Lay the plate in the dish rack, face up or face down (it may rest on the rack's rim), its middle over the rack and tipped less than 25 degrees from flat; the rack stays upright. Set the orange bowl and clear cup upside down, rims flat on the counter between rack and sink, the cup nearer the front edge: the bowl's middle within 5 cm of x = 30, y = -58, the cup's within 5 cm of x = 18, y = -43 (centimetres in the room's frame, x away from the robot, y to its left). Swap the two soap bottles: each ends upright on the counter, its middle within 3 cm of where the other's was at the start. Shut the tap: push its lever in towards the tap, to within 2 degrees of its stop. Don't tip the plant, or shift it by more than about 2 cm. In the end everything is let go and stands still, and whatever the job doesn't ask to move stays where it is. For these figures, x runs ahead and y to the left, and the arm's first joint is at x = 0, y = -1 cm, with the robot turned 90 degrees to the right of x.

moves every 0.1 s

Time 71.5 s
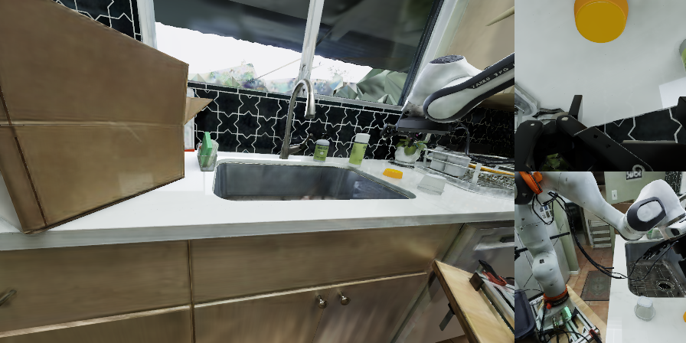C519 R662517437525583550409502541088e658430293

R485499497496466504500
R485500498498467503500
R483502498499468503500
R483503499501469502500
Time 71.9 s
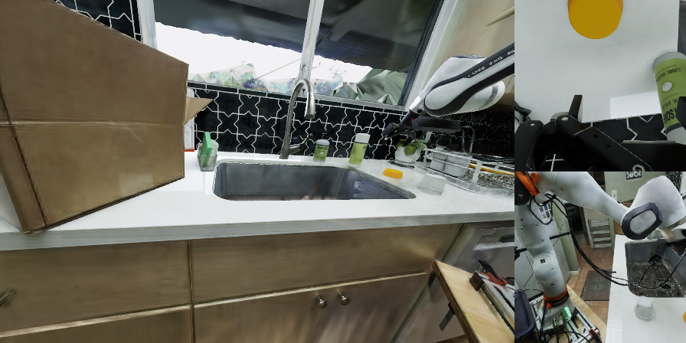C519 R659517438506585552400501509088e659430293

R484504501502470502500
R485505502504472502500
R487506504505474501500
R489508506507476501500
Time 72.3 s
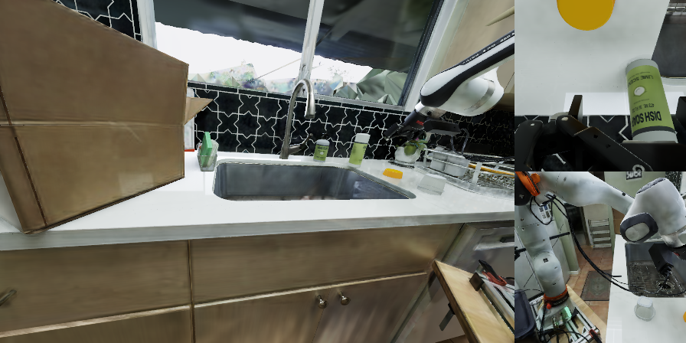C519 R656518438488584553402499480088e659430293

R490509507508477501500
R490509510509479501500
R491509513510480501500
R489509515511481503500
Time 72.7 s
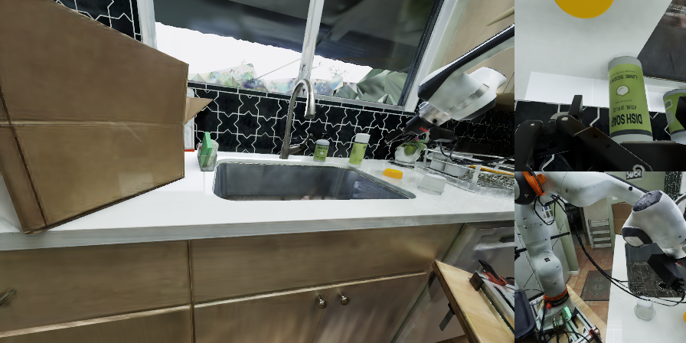C519 R653521440473578557409499459088e656431296

R488509517512482504500
R489510519513487505500
R491510519513491506500
R491511519513494507500
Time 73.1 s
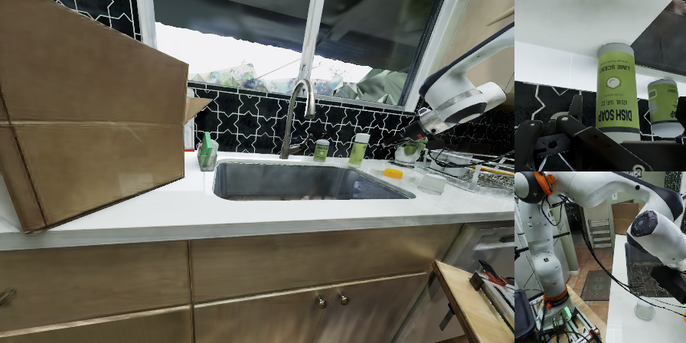C519 R650524443461568562415499447088e651433301

R490511518513496508500
R494508514510497506500
R497505510506499503500
R499502507
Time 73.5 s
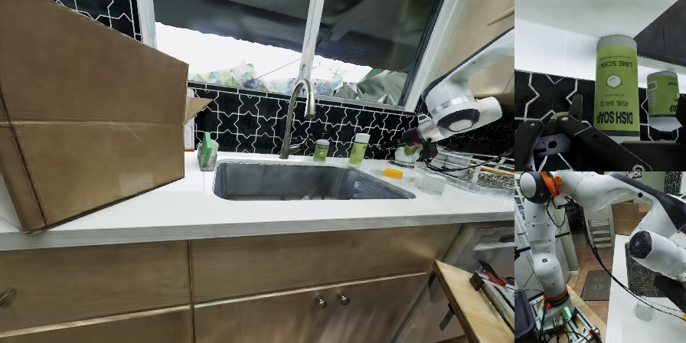C519 R648527446456560567417501445088e648434305

R498499505
R497499504
R498500503
R499501502
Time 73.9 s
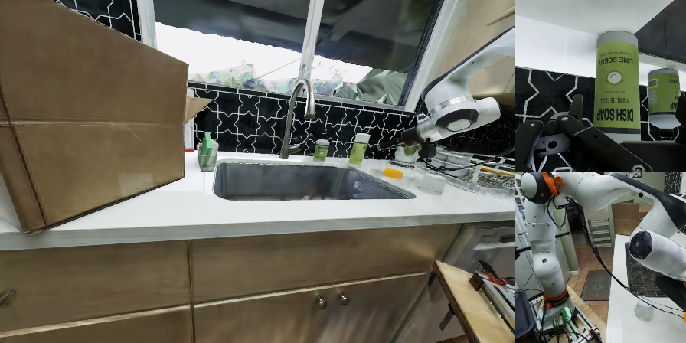C519 R648526447456559568417501445088e647435305

R500502501
hold
hold
hold
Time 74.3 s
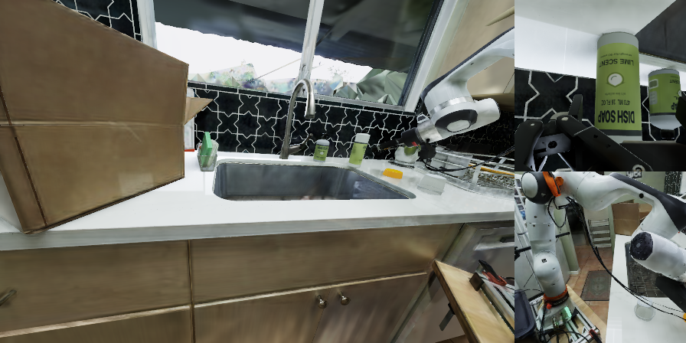C519 R648526447455559568417500445088e647435306

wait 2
R492499514
R484499527
R478501537
R476504541
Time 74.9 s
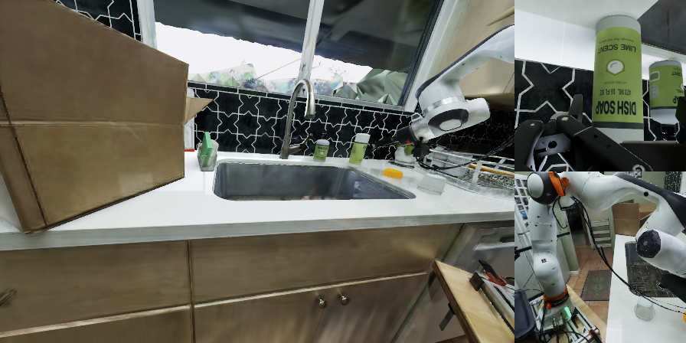C519 R643525453454557568418501443088e644437309

R479507540497501500500
R482507537497502500500
R490505527497502500500
R496503517498503501500
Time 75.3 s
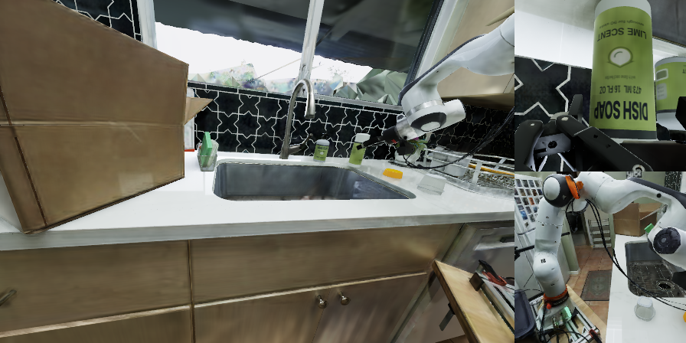C519 R637527462455559567418502443088e638442316

R500500509498502501500
R502498505499502502500
R502496503499502502500
R501496502499502502500
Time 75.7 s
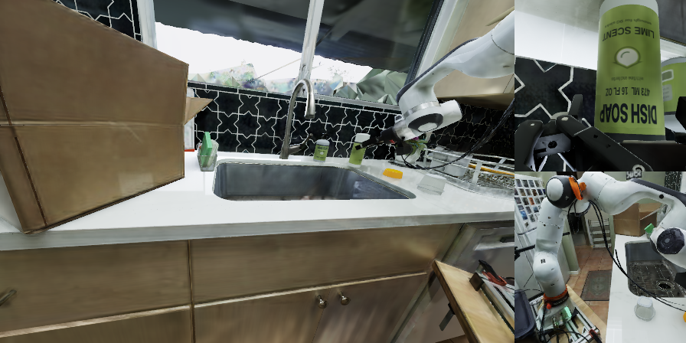C519 R638527464455559567417501444088e637443318

R500497501
hold
hold
hold
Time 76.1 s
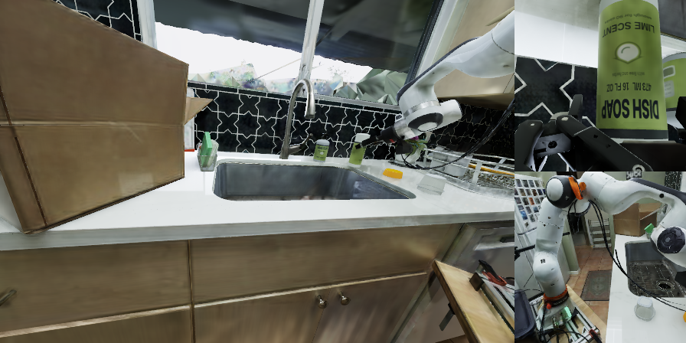C519 R638527464455558567417500445088e637443318

hold
hold
R500501499499500499460
R500501499499500499460
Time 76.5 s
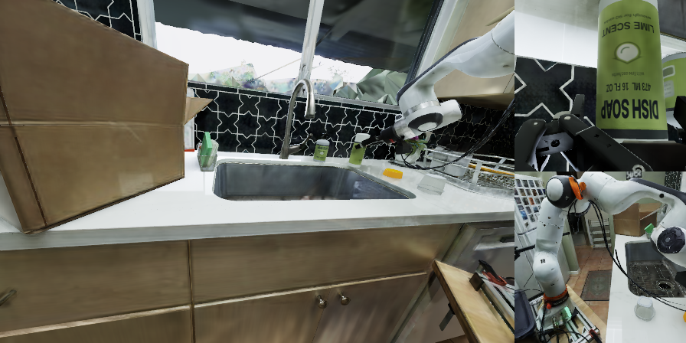C519 R638527464455558567417500445081e637443318

R500501499500500499460
R500500499500500499460
R500500499500500499460
R501501499500500499460
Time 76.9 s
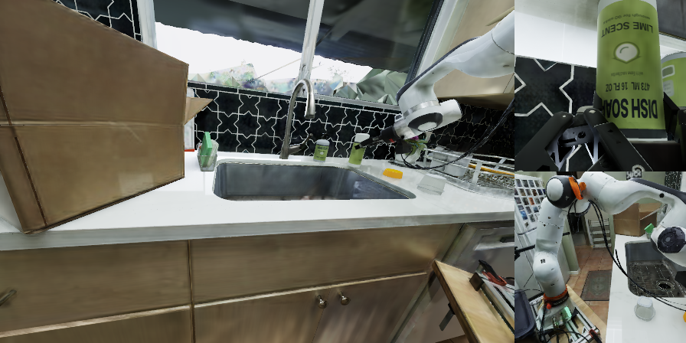C519 R637526464455559567417500445054e637443318

R501501498500500499460
R501501498500500499460
R501501498500500499460
R501501498
R501501499
R501501499
hold
R501501499
hold
R501501499
R501501499
R501492499
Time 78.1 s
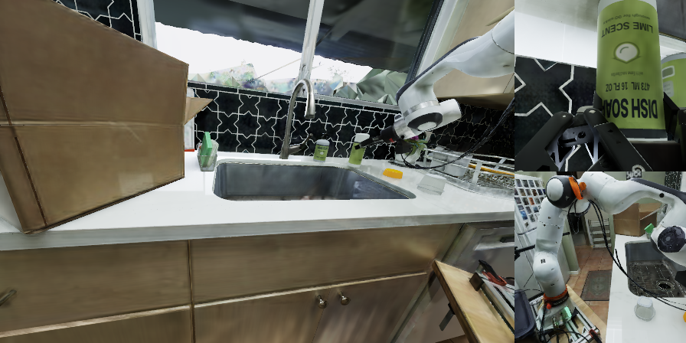C519 R637526464455559567417500444054e637443318

R501483499
R501483499
R500483499
R498484500501500503490
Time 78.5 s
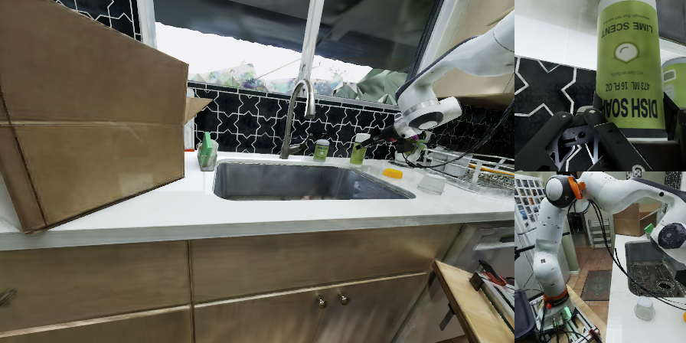C519 R638526464457561567417502444054e637443317

R497484500501500504490
R496484500501500504490
R496484500501500504490
R496484500501500504490
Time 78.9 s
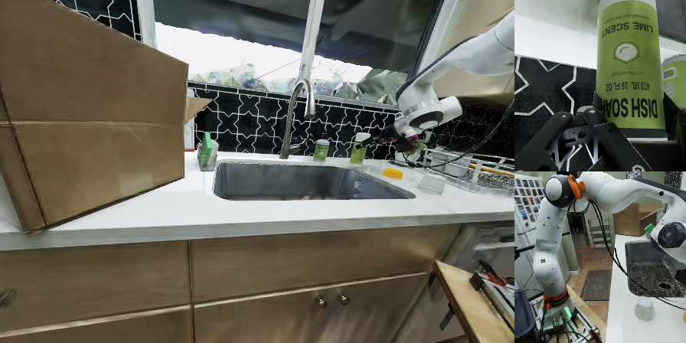C519 R638525464457561567417501445054e637443317

R497486500501500503490
R497491500
R498496500
R498501499
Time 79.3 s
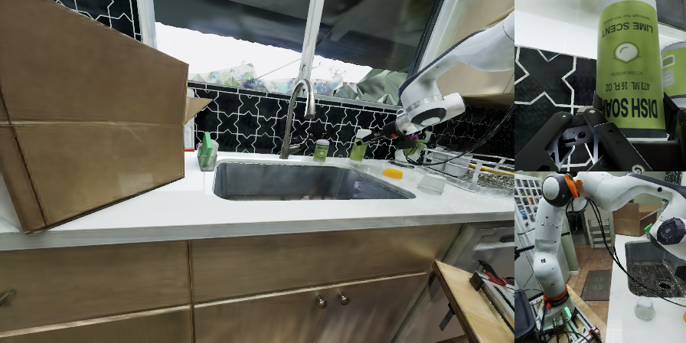C519 R638521464456559568416500445054e638441315

R499503499
R499503500
R500502501
hold
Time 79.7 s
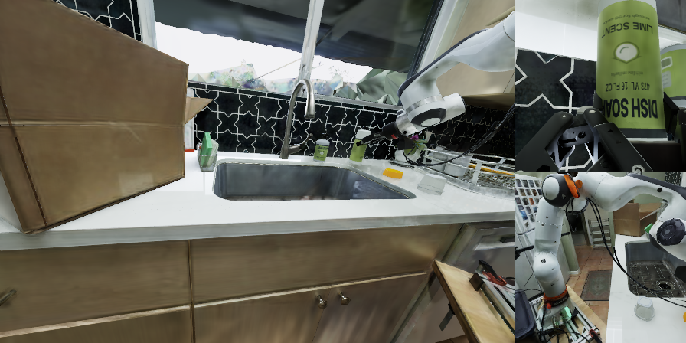C519 R637522463455559567417500445054e638441315

hold
R501501502
R500501502
R500501502
R500501502
R518501512
R536501521
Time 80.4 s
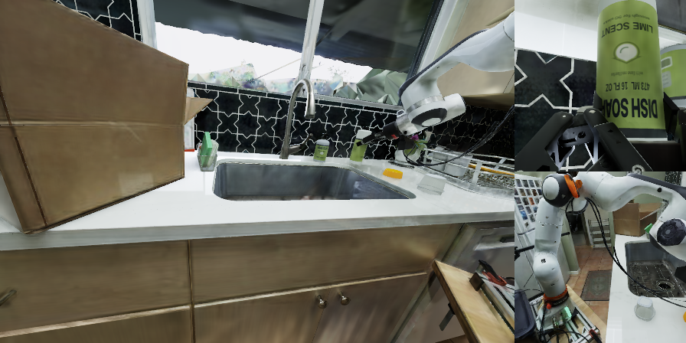C519 R639522464455559567417499444054e638442316

R552501531
R561501538
R559502539
R552503539
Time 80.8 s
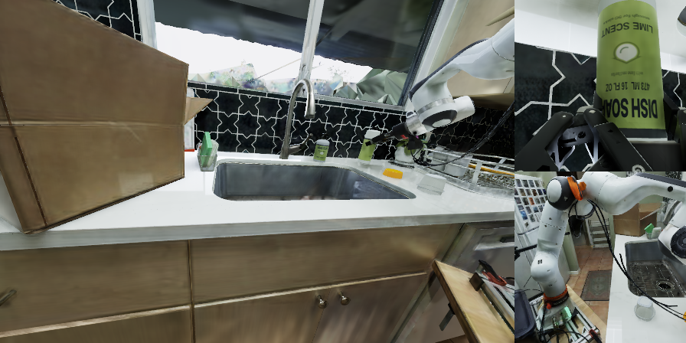C519 R656521470455558567417499444054e641446324

R540506534
R530507531
R519510525
R512511520
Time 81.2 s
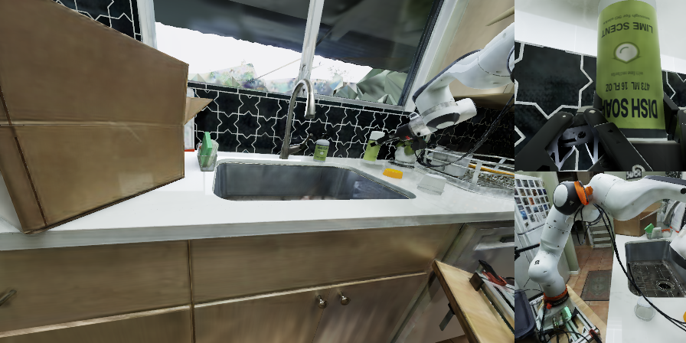C519 R665523476456560567417500444054e643452330

R506513516
R502513512
R501509511
R501505510
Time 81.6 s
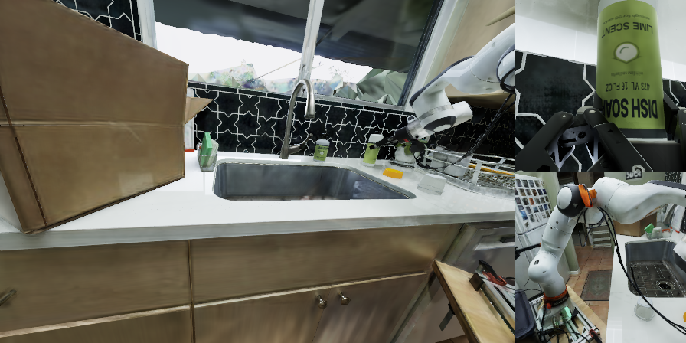C519 R666526477456561566417501444054e643454333

R501501510502501502490
R501501509502501503490
R501501509502501503490
R501501509502501503490
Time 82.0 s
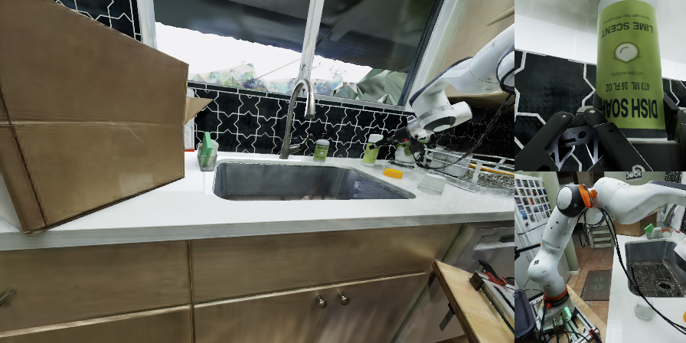C519 R666526478456561566417500444054e643454333

R502501508
R502501506
R501501503
hold
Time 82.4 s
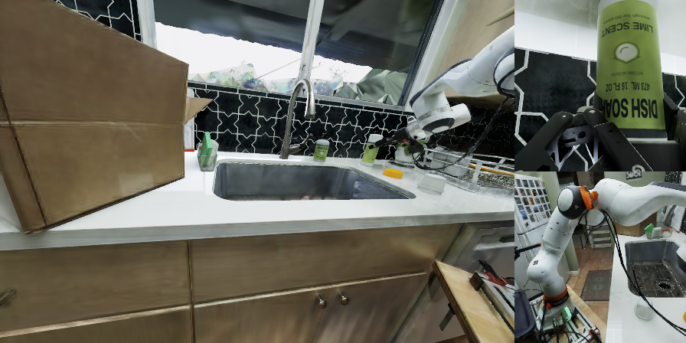C519 R667526480455559567416499445054e644455334

hold
hold
hold
hold
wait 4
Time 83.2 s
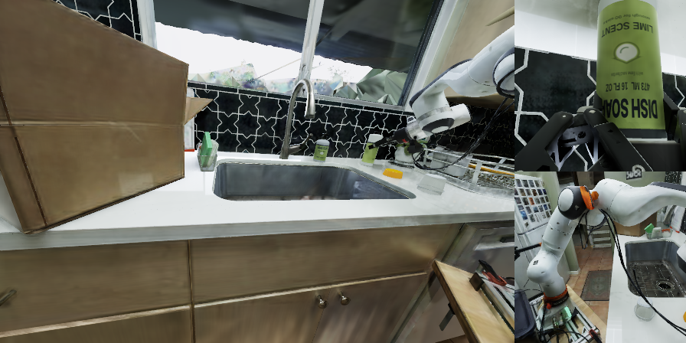C519 R666526480455559567417499445054e644455335

hold
R499501499500500499534
R499501499500500500534
R500501499500500500534
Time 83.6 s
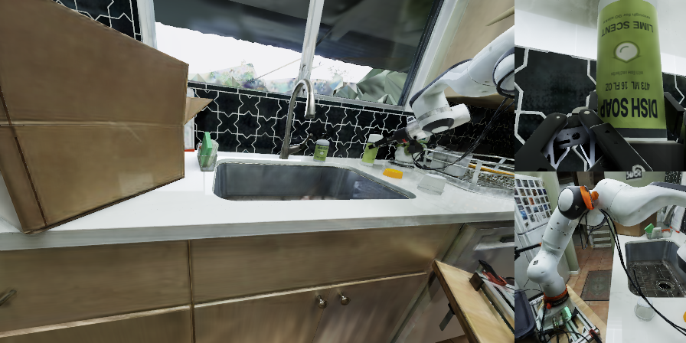C519 R666526480455558567417500445066e644455335

R500501498500500500527
R500501498499500499518
R500501498499500499509
R500501498
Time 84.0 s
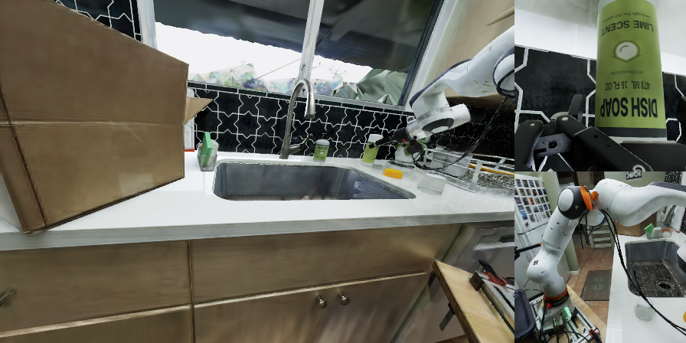C519 R666526480455558567417500444088e644455335

R500501498
R501501498
R501501498
R501501498
R501501498
R501501498
R501501498
hold
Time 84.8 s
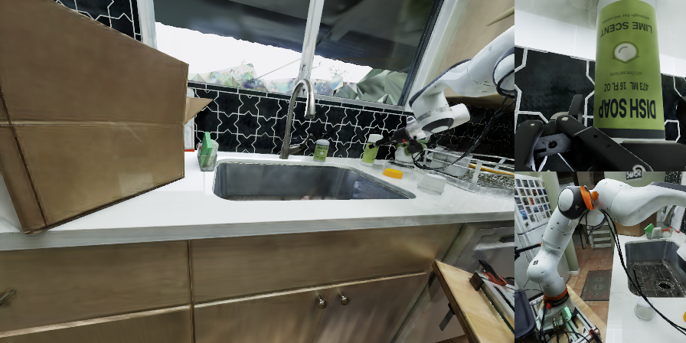C519 R666527480455559567417500444088e644455334

R508500488
R515499478
R519498467
R520495459
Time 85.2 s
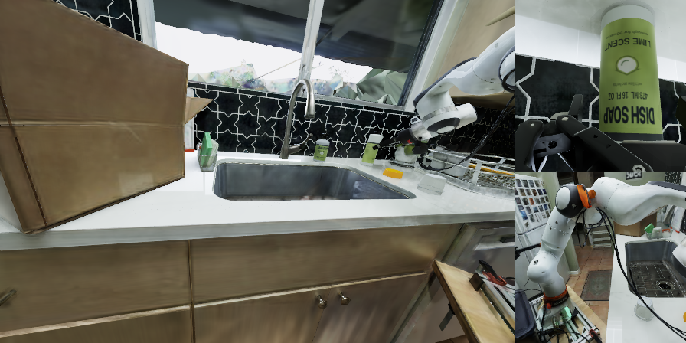C519 R671527475457561567416500445088e645453332

R507495456
R494495456
R471498461
R454501466
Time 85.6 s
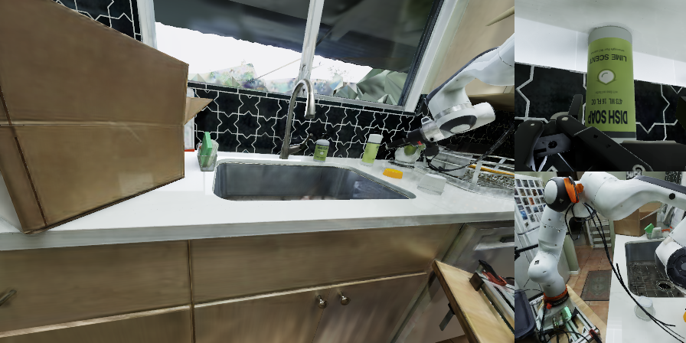C519 R670527465456560567416499445088e646446324

R438504474
R429505479
R426506486
R426505491503500501500
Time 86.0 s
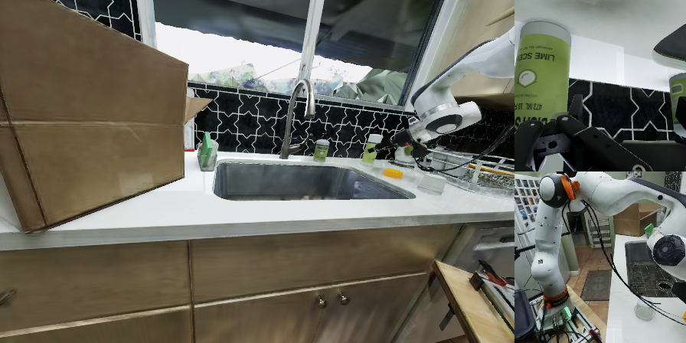C519 R649530459455561565417499444088e642442317

R430505496503501502500
R433505499503501501500
R438505502503502501500
R441505504503502501500
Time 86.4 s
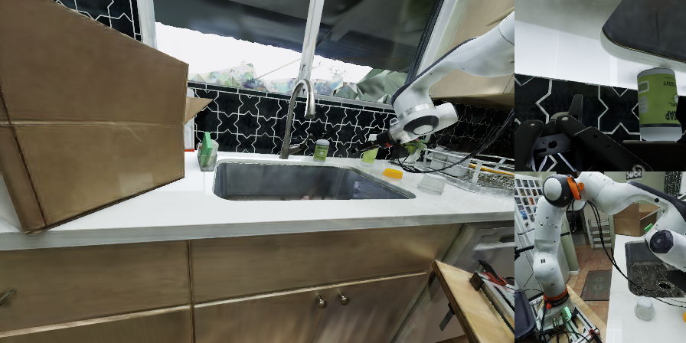C519 R627532457454561565418499443088e637441315

R446506507503502501500
R449507511503502500500
R451508515503502500500
R451509519503502499500
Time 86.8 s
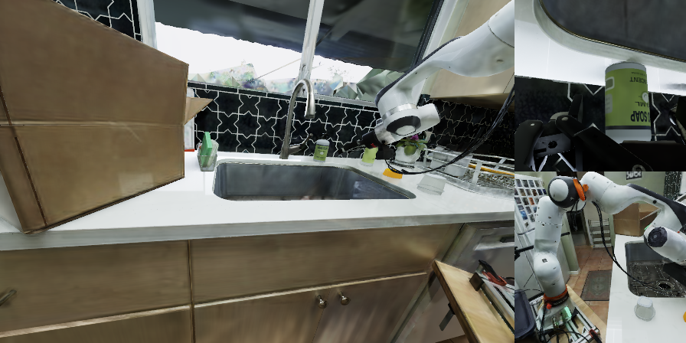C519 R610534456453560565418498443088e632442314

R467508519502502499500
R482506518502503499500
R495504517502503500500
R501501515501504502500
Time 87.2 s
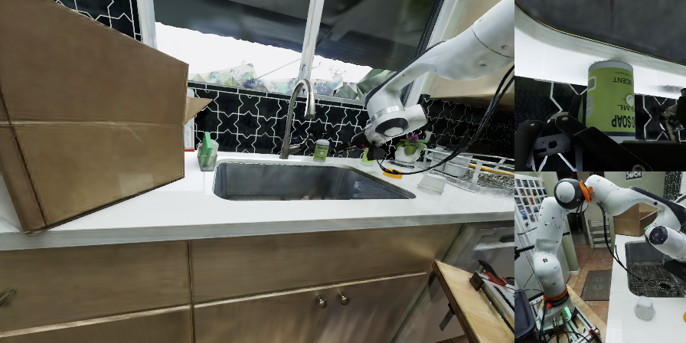C519 R603536457454561565419501442088e629445315

R502500514501504502500
R502499513501504502500
R502501512501503501500
R501502509
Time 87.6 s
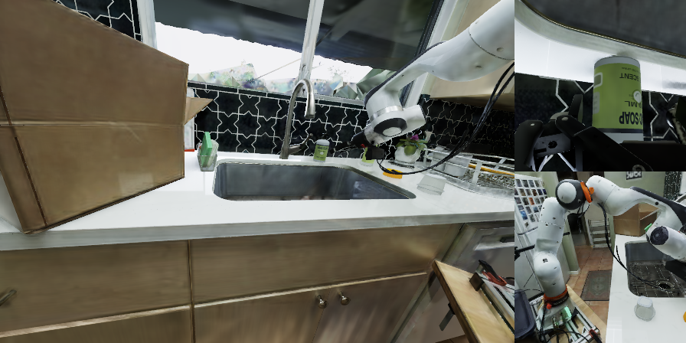C519 R604535460455559567417500444088e628446316

R499503505
R499502502
hold
R499498499
